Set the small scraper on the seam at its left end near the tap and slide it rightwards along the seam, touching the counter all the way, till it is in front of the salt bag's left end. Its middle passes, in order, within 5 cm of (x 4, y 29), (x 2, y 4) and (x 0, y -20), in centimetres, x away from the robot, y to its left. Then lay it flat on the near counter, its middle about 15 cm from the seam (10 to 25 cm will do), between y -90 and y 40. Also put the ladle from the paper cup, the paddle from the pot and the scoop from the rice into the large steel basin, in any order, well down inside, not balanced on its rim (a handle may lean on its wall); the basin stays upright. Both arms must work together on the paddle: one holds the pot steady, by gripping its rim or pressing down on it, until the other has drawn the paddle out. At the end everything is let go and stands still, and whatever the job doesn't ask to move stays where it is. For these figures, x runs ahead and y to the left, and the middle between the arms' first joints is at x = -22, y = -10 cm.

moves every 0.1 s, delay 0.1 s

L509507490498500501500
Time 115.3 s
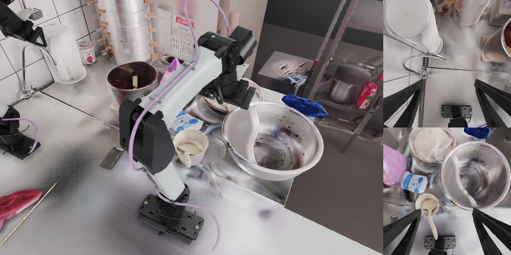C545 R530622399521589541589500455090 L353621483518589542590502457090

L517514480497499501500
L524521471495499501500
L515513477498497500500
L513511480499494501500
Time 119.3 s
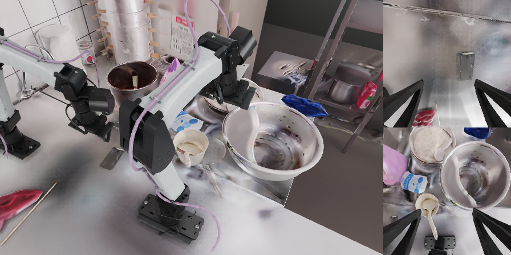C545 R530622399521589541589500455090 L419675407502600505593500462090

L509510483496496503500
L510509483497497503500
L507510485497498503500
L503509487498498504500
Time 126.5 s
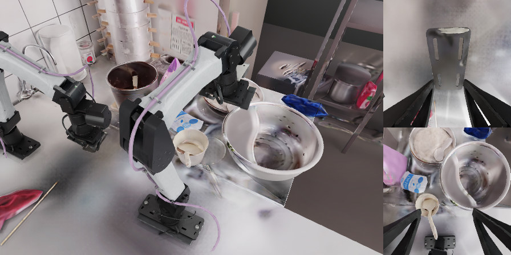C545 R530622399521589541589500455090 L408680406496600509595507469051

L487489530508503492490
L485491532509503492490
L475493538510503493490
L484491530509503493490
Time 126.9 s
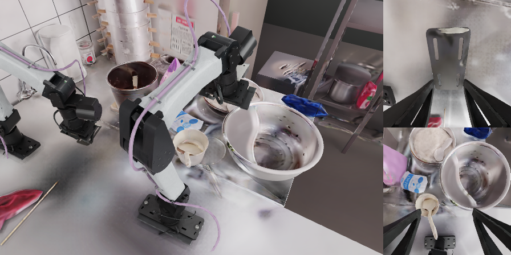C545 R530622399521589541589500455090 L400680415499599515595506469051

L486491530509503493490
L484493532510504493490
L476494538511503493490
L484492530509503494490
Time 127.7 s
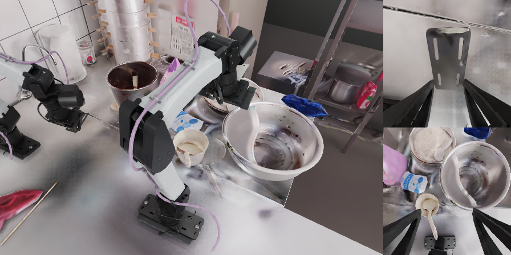C545 R530622399521589541589500455090 L385679430505597525595503469051

L485493530511504495490
L482494533511504495490
L473495539512504495490
L482493530511504496490
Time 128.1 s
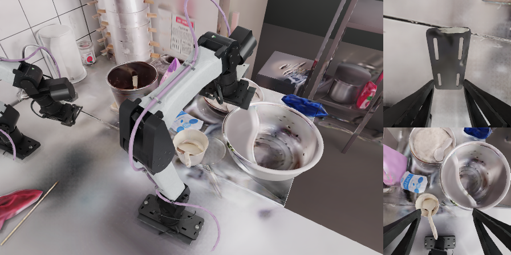C545 R530622399521589541589500455089 L377679438508595530595501470051

L483493529511506497490
L482495531511506497490
L473496537512505496490
L484494528511506496490
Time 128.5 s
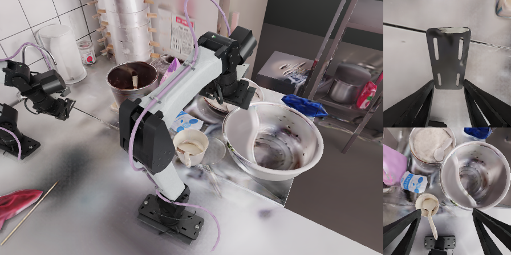C545 R530622399521589541589500455089 L367679448510592538596501472051

L487494527510508497490
L487495529510509496490
L478496536511506496490
L488494526511508496490
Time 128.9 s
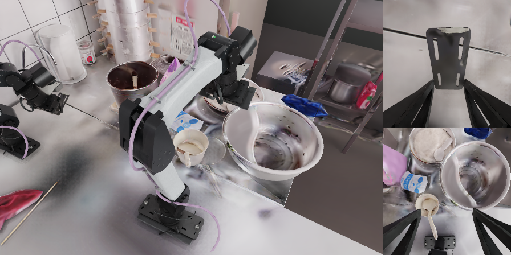C545 R530622399521589541589500455089 L358680455510590542596501474051

L492495527511511496490
L491498530511511496490
L484501535511508496490
L494496529512510496490
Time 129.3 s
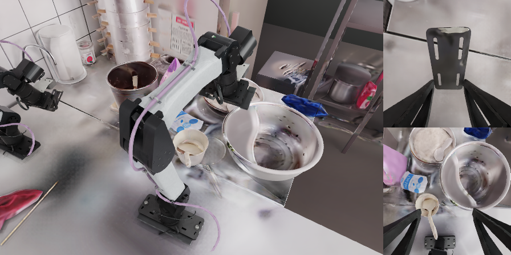C545 R530622399521589541589500455089 L351682461511589545597501474051

L501497527511512496490
L503499525511511497490
L499502525510508497490
L499500524510506498490
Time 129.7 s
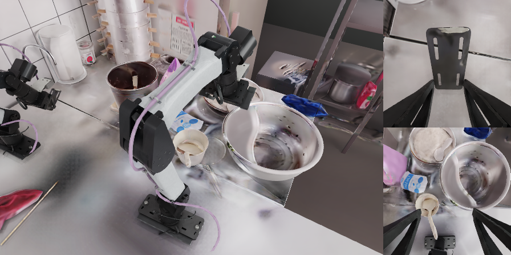C545 R530622399521589541589500455089 L348685464515588544595500469051

L500496524511506497490
L501494523511505498490
L500494521511505498490
L500495520510504498490
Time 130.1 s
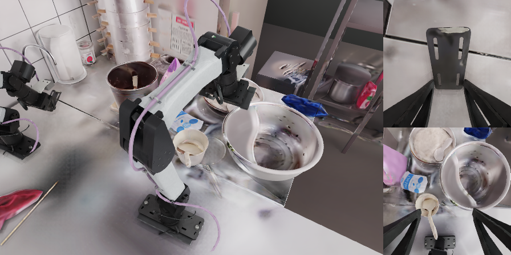C545 R530622399521589541589500455089 L347688467516588544595499467051

L499494520510504498490
L499495519509504499490
L501493517509504499490
L502492515509503499490
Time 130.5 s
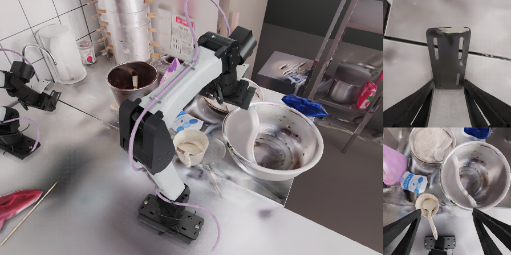C545 R530622399521589541589500455089 L346690469517588544594499467051

L503490514509503499490
L502491513509503499490
L502491512508502499490
L502491511508502499490
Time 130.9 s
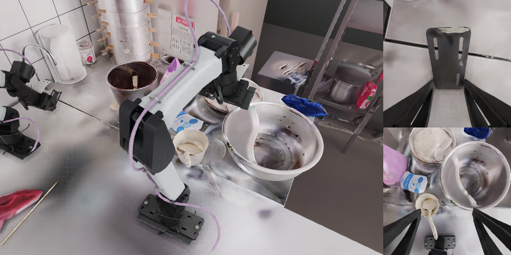C545 R530622399521589541589500455089 L346689470518587546594499466051

L502492510507502499490
L501493508506501499490
L501496505504501499490
L501498502
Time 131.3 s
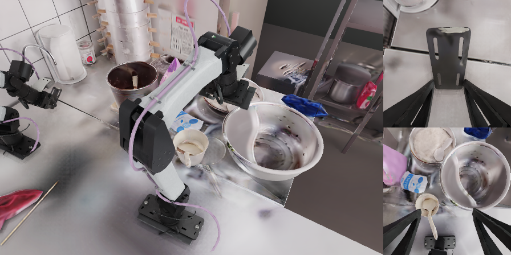C545 R530622399521589541589500455089 L346688472519584550593500465051

hold
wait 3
L499502499
L500504500
L500506501
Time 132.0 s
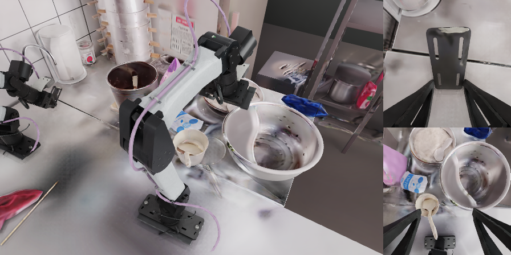C545 R530622399521589541589500455089 L346688472520584551593500464051

L501507503
L501508503
L501508504
L502507505
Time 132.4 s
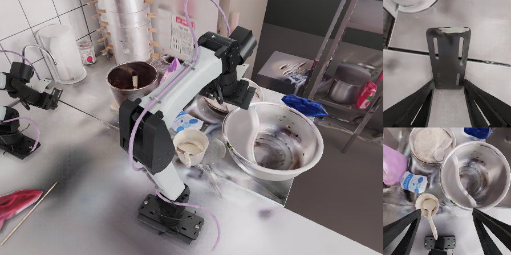C545 R530622399521589541589500455089 L347690473519584550593500464051

L502507505
L509505498
L515506490
L521508484
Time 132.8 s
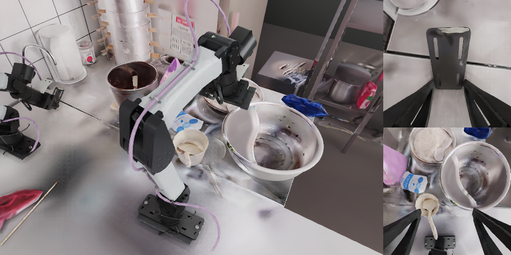C545 R530622399521589541589500455089 L349691474521582553592501462051

L520509481496496501490
L518510480496494501490
L515511479495493501490
L513512478495492502490
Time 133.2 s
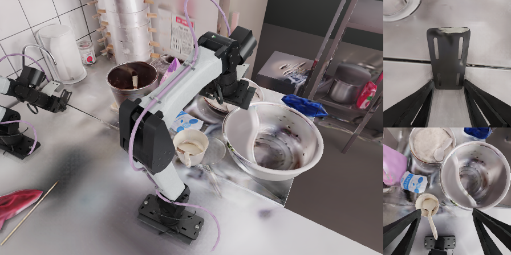C545 R530622399521589541589500455089 L360691469524581554591501458051

L512512477495492502490
L513514476494492502490
L511515477494491503490
L510514478494491503490
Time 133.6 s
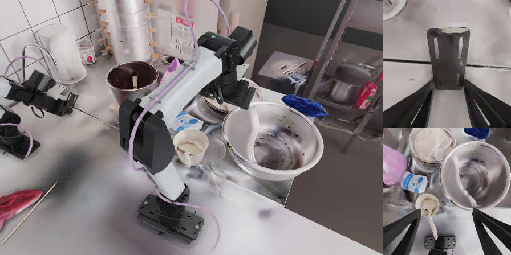C545 R530622399521589541589500455089 L368691464525580555591501458051

L511514480494491503490
L512514478493492503490
L513516477493493503490
L513517476493494503490
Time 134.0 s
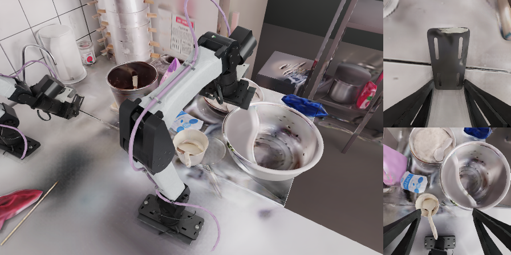C545 R530622399521589541589500455089 L377691461524579557592501460051

L512514474492494504490
L511512472492495504490
L510512470491496504490
L508514471491495505490
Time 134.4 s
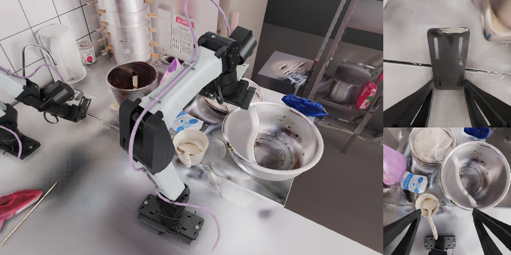C545 R530622399521589541589500455089 L385690455524579556592500461051

L508516475492495506490
L510515476493495506490
L510515475493496505490
L511514474493497505490
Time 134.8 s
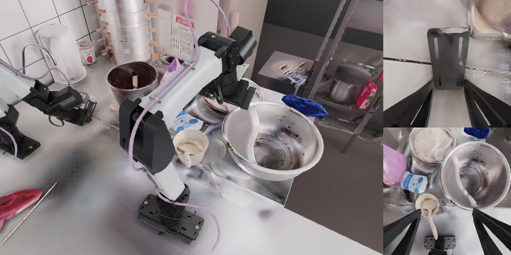C545 R530622399521589541589500455089 L392691451523579557593501462051

L512513474493497505490
L512513473493497505490
L513513474493497505490
L513514475493497505490
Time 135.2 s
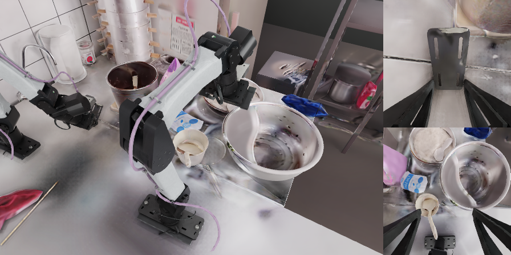C545 R530622399521589541589500455089 L399690446523579556592500462051

L513513476494497505490
L513512475494497505490
L513514475495497505490
L513514476495497505490
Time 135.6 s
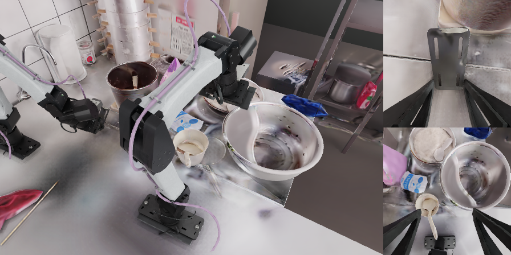C545 R530622399521589541589500455089 L407690440523580555593500462051

L513514477496497505490
L514514476495497505490
L514512474495498505490
L514512474496498505490
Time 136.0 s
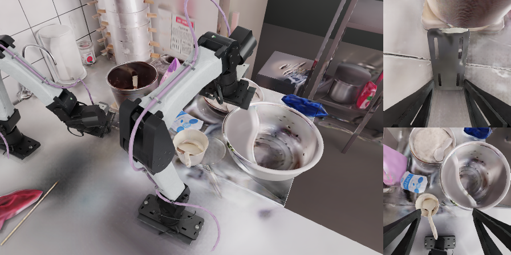C545 R530622399521589541589500455089 L415690435523580555593499463051

L513513475496498505490
L512514477497498506490
L512515478497498506490
L513515479497498506490
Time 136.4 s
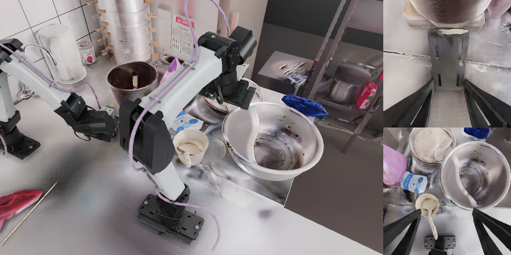C545 R530622399521589541589500455089 L423690429523581555593499463051

L513515478497498506490
L513517479497498506490
L513518479498498506490
L513520479498498506490
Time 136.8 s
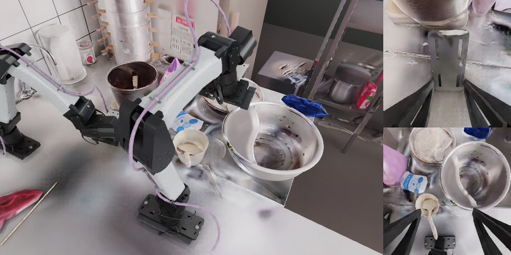C545 R530622399521589541589500455089 L432690424523581554593498463051

L513521478498498507490
L512521478498498507490
L512521477498498507490
L510521477498499507490
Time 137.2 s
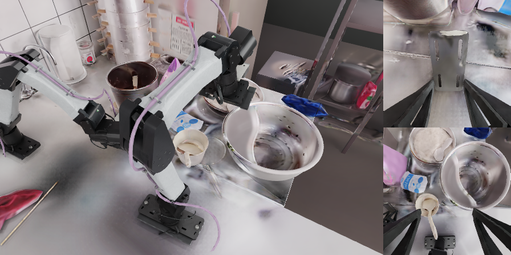C545 R530622399521589541589500455089 L440690419524580554593497463051

L510520476498499507490
L508521478498499508490
L505521480498499508490
L502523484499499508490
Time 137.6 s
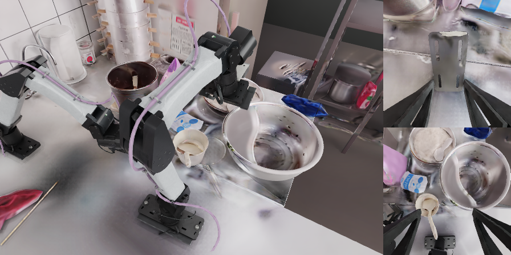C545 R530622399521589541589500455089 L448690414524581554593497463051

L495524490499498508490
L494523490499499508490
L494523489499499507490
L496523488499499507490
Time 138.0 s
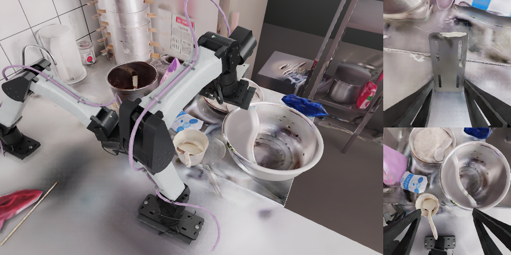C545 R530622399521589541589500455089 L451690412523581553593497464051

L497523487499499507490
L497523487499499507490
L497524488499499507490
L494524490499499507490
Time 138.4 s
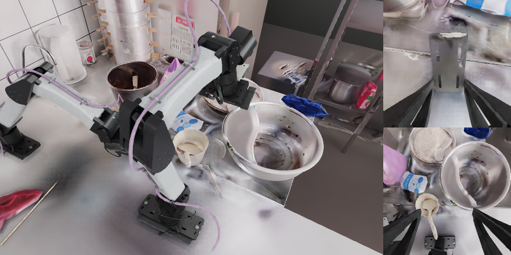C545 R530622399521589541589500455089 L454690410523582553593497464051

L491524492500499507490
L489525493500499507490
L489524493500499507490
L489524493500499507490
L500500500500500500490
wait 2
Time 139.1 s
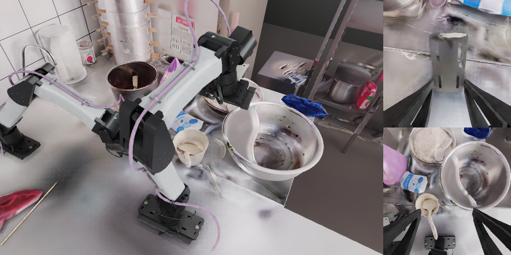C545 R530622399521589541589500455089 L454690410523582553593497464051

L498502497
L497502498
L497502498
L496502499
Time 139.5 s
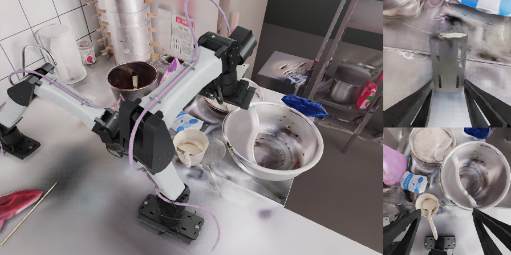C545 R530622399521589541589500455089 L455690410524582552593496464051

L496502500
L497502500
L497502501
L497502501
L498502500
L498502500
L498502500
L498502500
L498502500
L498502500
L498502500
L498502500
L498502500
L499501500
L498502500
L498501500
L499501500
L499501500
L498501500
L499501500
L499501500
L499501500
L494488497
L490475493
L482469487496500503490
L479463482492500502490
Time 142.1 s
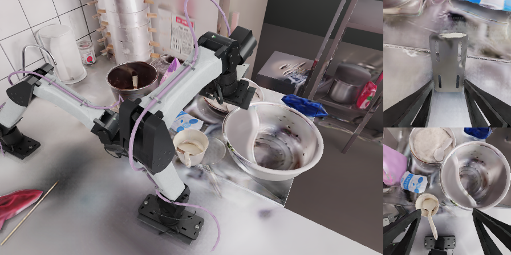C545 R530622399521589541589500455089 L451690407520583552593501463051

L476464478486499502490
L473468475482499503490
L480476481485499502490
L477483479484499503490
